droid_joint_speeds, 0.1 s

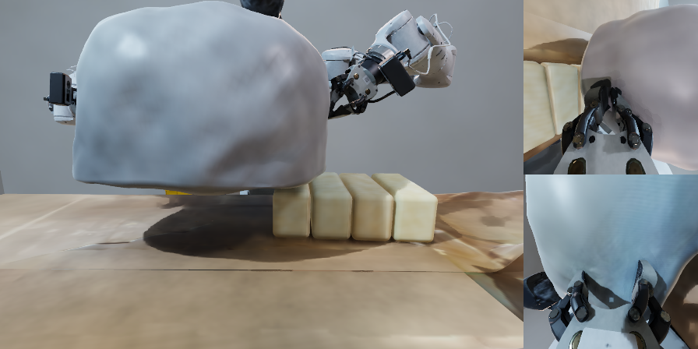R joints -49 15 31 -104 90 -36 55, 375 -322 285, 51 86 1, 15 -8 -99, 81. L joints 3 -26 -15 -106 -57 32 -36, 476 129 262, 37 -69 -62, 7 -64 76, 0. Camera 1112 11 269, -98 -3 -20, -3 100 0

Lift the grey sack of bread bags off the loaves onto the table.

[0.01, 0.22, -0.24, 0.09, 0.26, -0.18, 0.15, 0.33, -0.19, -0.45, 0.23, 0.27, -0.01, -0.03, 0.07, 1.00]
